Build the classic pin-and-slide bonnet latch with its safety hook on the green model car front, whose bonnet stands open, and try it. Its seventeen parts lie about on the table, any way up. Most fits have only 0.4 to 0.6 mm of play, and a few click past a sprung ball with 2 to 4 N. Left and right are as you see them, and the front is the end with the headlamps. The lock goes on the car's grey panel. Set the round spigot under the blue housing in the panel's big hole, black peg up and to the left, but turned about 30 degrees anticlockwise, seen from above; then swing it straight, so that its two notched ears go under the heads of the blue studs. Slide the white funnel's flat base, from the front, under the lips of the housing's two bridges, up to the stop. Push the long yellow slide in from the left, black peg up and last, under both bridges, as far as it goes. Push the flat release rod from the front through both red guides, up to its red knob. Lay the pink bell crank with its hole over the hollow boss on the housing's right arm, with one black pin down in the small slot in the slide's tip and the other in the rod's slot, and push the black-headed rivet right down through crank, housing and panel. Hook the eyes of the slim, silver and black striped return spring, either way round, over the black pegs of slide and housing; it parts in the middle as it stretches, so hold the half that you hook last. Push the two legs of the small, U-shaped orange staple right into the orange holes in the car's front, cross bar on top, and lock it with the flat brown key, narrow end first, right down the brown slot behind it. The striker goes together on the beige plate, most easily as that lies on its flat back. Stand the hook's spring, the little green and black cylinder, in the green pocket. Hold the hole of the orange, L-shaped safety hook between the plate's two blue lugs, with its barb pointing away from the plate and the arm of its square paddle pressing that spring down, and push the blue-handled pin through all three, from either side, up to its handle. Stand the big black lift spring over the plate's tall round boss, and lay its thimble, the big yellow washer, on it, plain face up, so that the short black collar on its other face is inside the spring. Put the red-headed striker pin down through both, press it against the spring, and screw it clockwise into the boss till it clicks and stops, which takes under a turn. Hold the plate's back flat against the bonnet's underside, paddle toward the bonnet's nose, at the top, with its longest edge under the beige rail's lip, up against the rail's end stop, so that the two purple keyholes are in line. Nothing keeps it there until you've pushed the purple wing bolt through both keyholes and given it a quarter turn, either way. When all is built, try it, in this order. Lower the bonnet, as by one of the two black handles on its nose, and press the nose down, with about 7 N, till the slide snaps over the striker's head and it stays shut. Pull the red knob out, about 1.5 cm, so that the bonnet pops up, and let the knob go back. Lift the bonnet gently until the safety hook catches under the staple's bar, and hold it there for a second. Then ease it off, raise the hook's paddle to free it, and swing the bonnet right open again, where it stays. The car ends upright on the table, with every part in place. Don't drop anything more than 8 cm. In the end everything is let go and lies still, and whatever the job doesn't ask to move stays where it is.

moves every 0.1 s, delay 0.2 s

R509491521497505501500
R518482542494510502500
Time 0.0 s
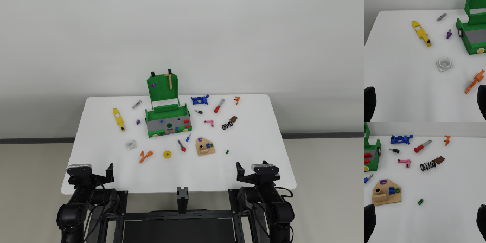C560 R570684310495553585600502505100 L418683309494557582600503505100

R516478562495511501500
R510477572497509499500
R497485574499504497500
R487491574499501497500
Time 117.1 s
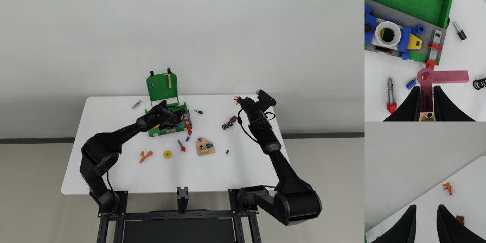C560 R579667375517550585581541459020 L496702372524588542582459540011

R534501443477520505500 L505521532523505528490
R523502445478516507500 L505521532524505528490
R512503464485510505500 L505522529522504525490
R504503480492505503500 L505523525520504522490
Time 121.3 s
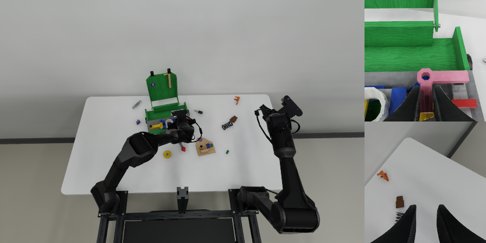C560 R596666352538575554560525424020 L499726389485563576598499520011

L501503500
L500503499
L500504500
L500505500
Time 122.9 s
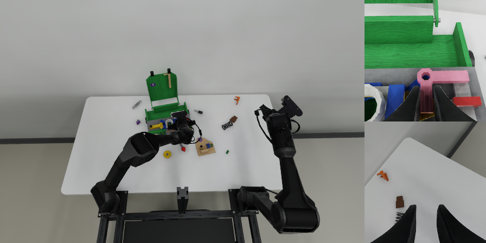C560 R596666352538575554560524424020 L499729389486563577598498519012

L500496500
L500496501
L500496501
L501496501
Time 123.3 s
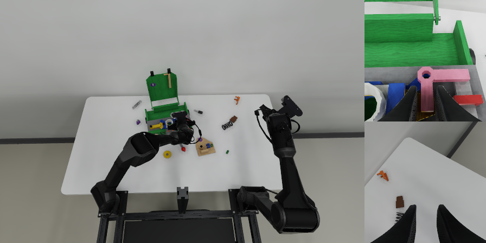C560 R596666352538575554560524424020 L498730389486563576598499519017

R490509509494490499500 L501493497
R481518519488480499500 L502491493
R473524526485471499500 L503488487
R469526529485468499500 L504487482
R468525529488467500500 L493478481499497500500
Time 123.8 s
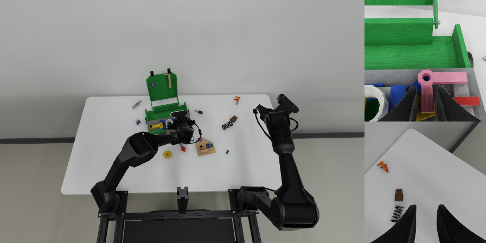C560 R593670355532580551569518430020 L499727388487562577598498519017

R468524529490466500500 L481469483498494500500
R466524529492465501500 L461464496497489500500
R466524530493465501500 L447464507497487500500
R466525530495465502507 L436467512496485500500
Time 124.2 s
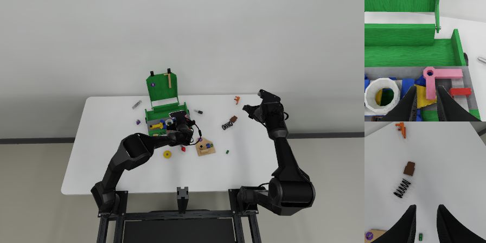C560 R583680364513588545590509457020 L497719384486563577598496521017

R465525530497465503507 L431468513496485500500
R464525529499464503506 L431469509495485499500
R464524529501464504500 L432470505495486498500
R464525530503465504500 L433471499495487498500
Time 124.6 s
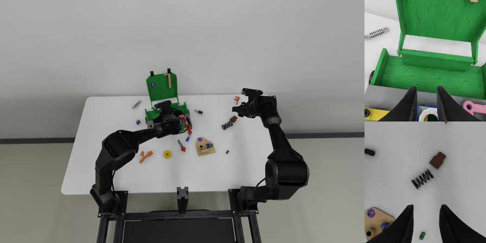C560 R572689373494592539599509494025 L477706388476565572593495536017

R464525531505465505500 L433472494495487497500
R464527531508465505506 L433473489495487497500
R464527531510465506506 L434473486495488496500
R465529532513466506505 L435474480495488496500
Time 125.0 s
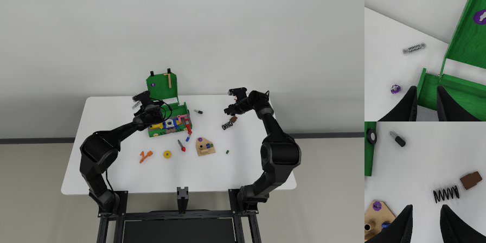C560 R561700382474591533594515532027 L454694389468568565587493550017

R466530533515467506500 L437475477496489495500
R468532533517469505500 L439476471496489495500
R470533533519471505500 L441476467497489494500
R472536532520474504500 L444477462497490494500
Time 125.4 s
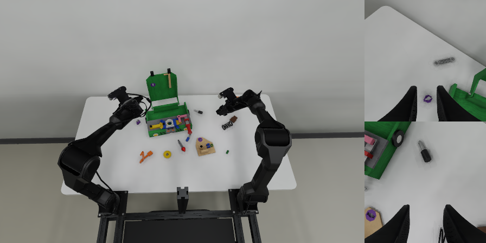C560 R550712392456585529574516566032 L432684384463572559579490561017

R473538531520477503500 L447478458498490493500
R475537524514485502500 L451480453499491493500
R477535518509492501500 L455481449500491493500
R484520511505497501500 L463483448501493494500
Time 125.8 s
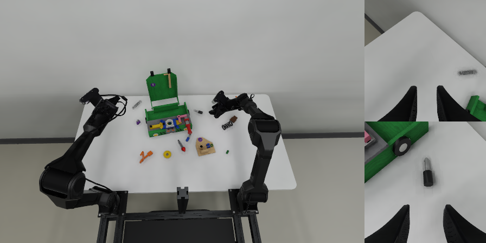C560 R542726401443577530551504586032 L411674371461575554569485571017

R490506506503498501500 L470484449502494494500
R495497503 L484492467501497496500
R497494502 L495498485
R497495501 L502503497
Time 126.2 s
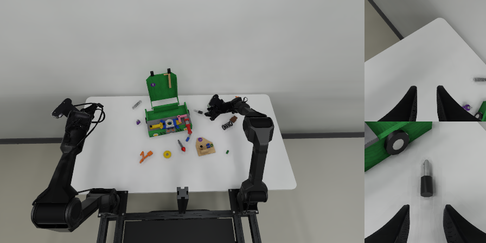C560 R538734404442575531547501588032 L398667354460575552560479577017

R497495501 L503503501
R497496501 L503503501
R497496500 L503503501
R498497500 L502502501
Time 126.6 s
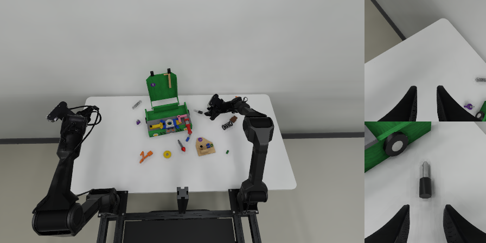C560 R538734405441575531547500588032 L397666352460575552560478577017

R499497500 L501502501
R499498500
R499498500
R499498500
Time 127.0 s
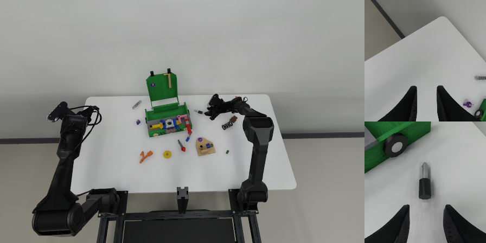C560 R538734405441575531547500588032 L397666352461576552560478577017

hold
hold
hold
hold
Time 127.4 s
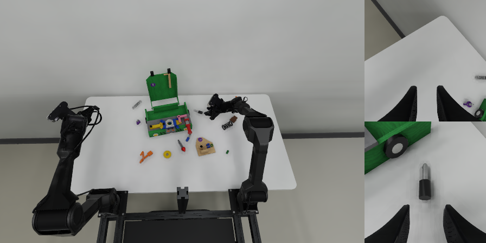C560 R538734405441574531547500588032 L397667352461576552560478577017

hold
R495506502500502500500
R489511504500503501500
R487516506501504501500
R488520505500504501500
R491521504499503500500
R494520503
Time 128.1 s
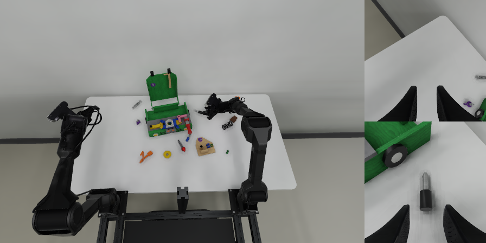C560 R534734406440573534549499587032 L397667352461576552560478577017

R496517504
R497514504
R498513504
R497514504
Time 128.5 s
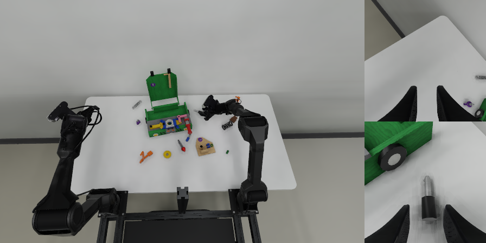C560 R531738407441573534550500587032 L397667352461576552560478577017

R497514504
R499512502
R500510501
R502509500
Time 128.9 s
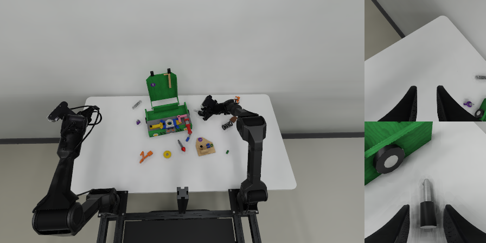C560 R529740408441573534550500587032 L397667352461576552560478577017

R502508501
R502508501499501500467
R502508500499501499467
R502507500499501499481
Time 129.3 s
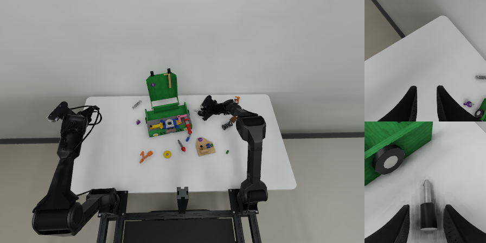C560 R529740408441573535550500587025 L397667352461576552560478577017

R502506500500501499486
R502506499500501499486
R501505499499500500486
R501505498
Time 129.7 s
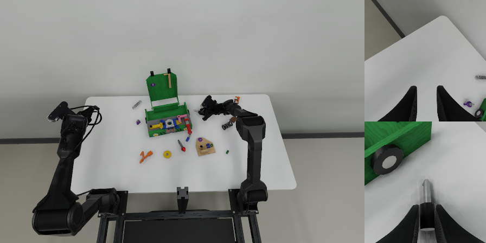C560 R529741409441572535551500586015 L397667352461576552560478577017

R501505497
R501505498
R501504498
R500504498
R500504498
R501504498
R500504498
R500503498
R500503498
R500503498
R500503499
R500503498
R500503498
R500503499
R500503498
R501498498
R501493498
R500485499
R500478498
R497465497502496496490
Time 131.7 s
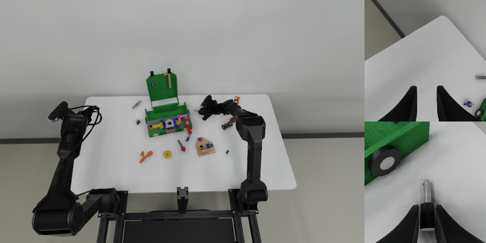C560 R529741409441572535552501586015 L397667352461576552560478577017

R494453497504492493490
R487448496508486487490
R480446496512480483490
R477449495513477479490
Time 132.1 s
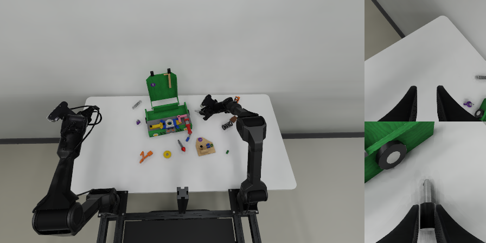C560 R530738407445578531548499588015 L397667352461576552560478577017

R477453493513476477490
R479454493513476476490
R480454493513476476490
R481455493513476476490
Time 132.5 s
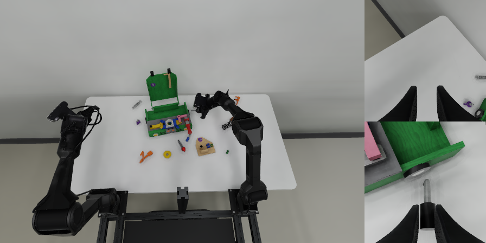C560 R523730404458587526520481596015 L397667352461576552560478577017

R481456493514476476490
R481458493514477477490
R481459494514477477490
R481460494514477477490
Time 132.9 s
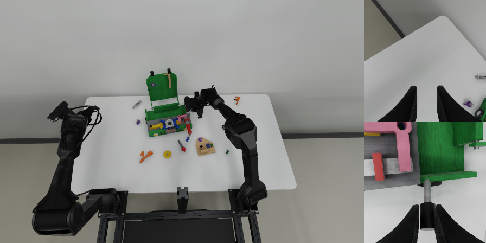C560 R516724400477594525484470594015 L397667352461576552560478577017

R482462494513477476490
R482466493513476476490
R483470493513476476490
R483474492512476476490
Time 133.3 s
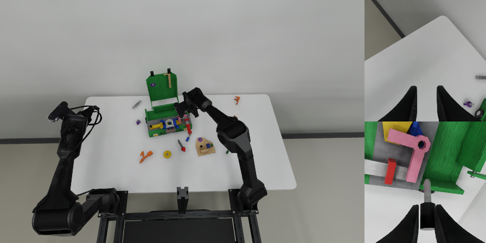C560 R510718398495594533450469581015 L397667352461576552560478577017

R482476493512477475490
R482476493512477475490
R482475493513477476490
R484480494512479478490
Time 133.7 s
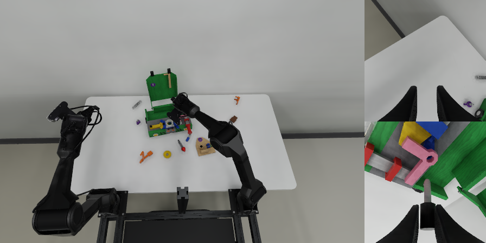C560 R503716395510589544422480559015 L397667352461576552560478577017

R487486495511481480490
R494499496507488487490
R498508498504493493490
R500502500503498498490
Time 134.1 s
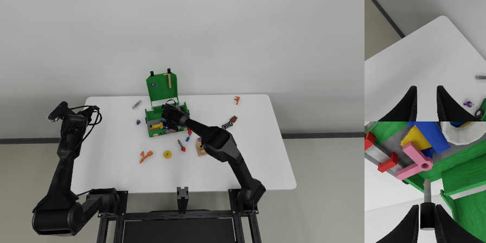C560 R497715392519580557407496536015 L397667352461576552560478577017

R500492502503500501490
R500486501503501502490
R500484501503501502490
R501484501502500502490
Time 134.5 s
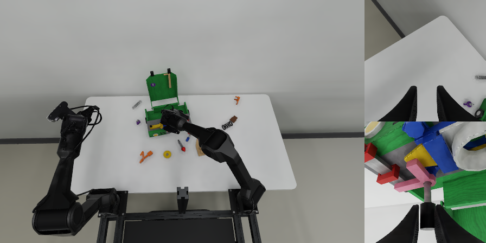C560 R497720392520578559405501532014 L397667352461576552560478577017

R501484501
R500485501
R500487500
R500491500
